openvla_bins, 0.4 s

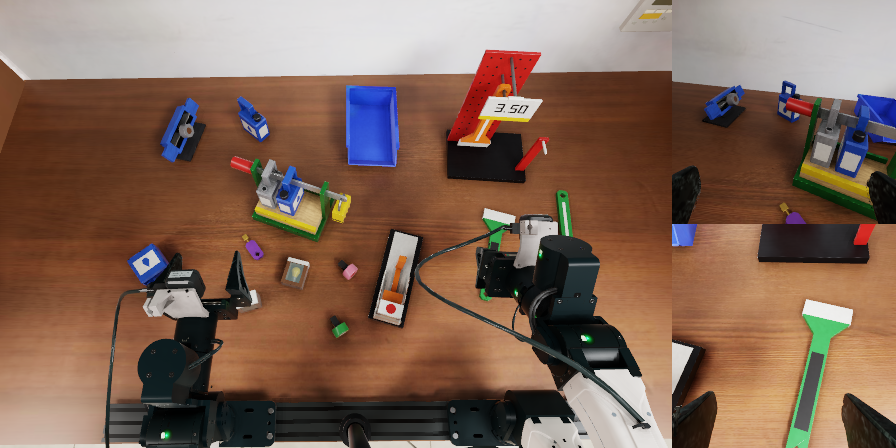R 282 51 692, -1 -38 92, 100 4 3, 70. L -204 57 643, 0 -89 45, 100 -4 -9, 93. Camera 790, -1 -37 -93

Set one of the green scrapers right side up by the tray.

145 122 162 34 129 155 154 128 128 128 128 128 128 255
